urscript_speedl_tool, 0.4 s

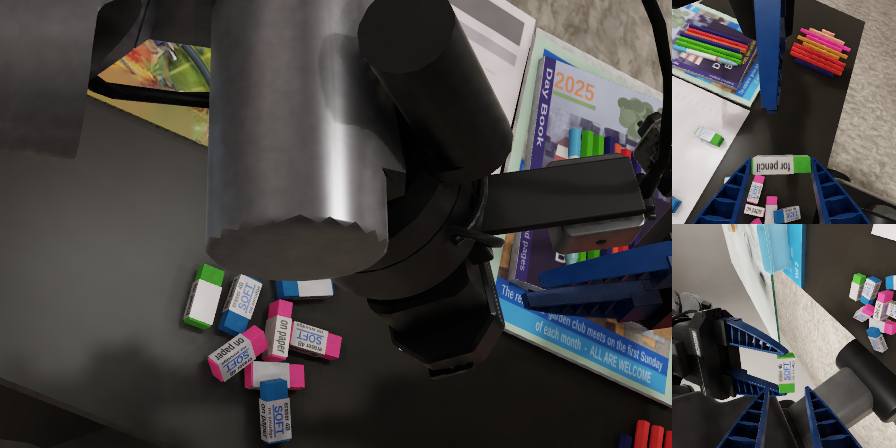R 438 503 168, -93 33 -17, 35 92 -14, 29. L 377 513 153, 77 64 -4, 10 -19 -98, 44. Camera 708, 47 83 31, 87 -49 0

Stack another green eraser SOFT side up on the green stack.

speedl(in_tool([0.000, 0.001, 0.090, 0.15, 0.02, 0.01]), a=5) # right
rq_move(181) # right
speedl(in_tool([0.000, 0.000, 0.000, 0.00, 0.00, 0.00]), a=5) # left
rq_move(171) # left
